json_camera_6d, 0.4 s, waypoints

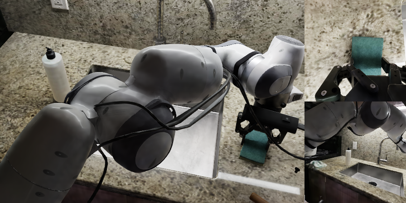R 310 134 957, -7 83 55, -93 -25 27, 68. Camera 807, 0 -68 -74
{"arm": {"position": [0.310, 0.134, 0.957], "rotation": [-0.362, 0.496, -0.789, -0.930, -0.253, 0.268], "gripper": 0.068}}

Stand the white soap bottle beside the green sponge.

{"arm": {"position": [0.273, 0.086, 0.920], "rotation": [-0.438, 0.593, -0.676, -0.898, -0.320, 0.301], "gripper": 0.088}}
